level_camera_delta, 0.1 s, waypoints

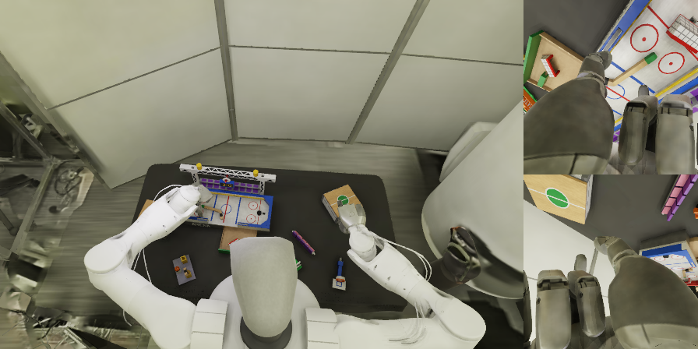R 333 1103 530, 9 86 49, -14 50 -85, 21, tips -48 -75 196, -44 -102 195, -28 -73 99, -8 -77 94, 10 -84 84. L -231 1198 598, -20 98 0, 25 5 97, 57, tips -57 60 197, -54 127 196, -28 77 99, -7 79 94, 11 85 83. Camera 1320, 2 84 54, 100 -2 0

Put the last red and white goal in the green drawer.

R500500501500500500502t500499500i500501500r500500500 L459506538507472513503i500499500r500500500
